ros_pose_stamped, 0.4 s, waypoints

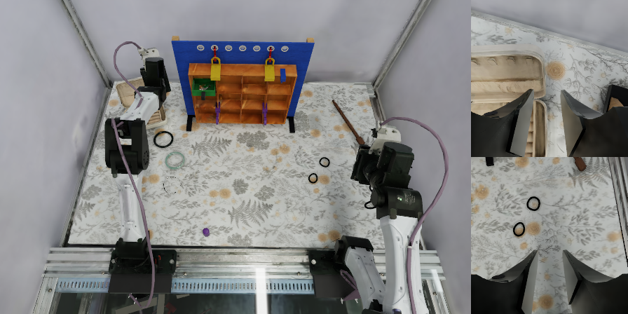R 227 -336 224, 80 -11 -60, -14 -99 -1, 30. L 638 323 119, 84 25 -48, 29 -96 0, 34. Camera -176 25 981, 50 0 -87, 0 -100 0
right_pose: {position: {x: 0.2268, y: -0.3363, z: 0.2240}, orientation: {x: 0.891, y: -0.066, z: 0.449, w: 0.027}}
right_gripper: {position: 0.0303}
left_pose: {position: {x: 0.6380, y: 0.3231, z: 0.1188}, orientation: {x: -0.852, y: -0.124, z: -0.504, w: 0.074}}
left_gripper: {position: 0.0338}

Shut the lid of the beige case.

right_pose: {position: {x: 0.2267, y: -0.3363, z: 0.2241}, orientation: {x: 0.890, y: -0.066, z: 0.450, w: 0.028}}
right_gripper: {position: 0.0299}
left_pose: {position: {x: 0.6561, y: 0.3310, z: 0.1067}, orientation: {x: -0.854, y: -0.124, z: -0.500, w: 0.076}}
left_gripper: {position: 0.0344}
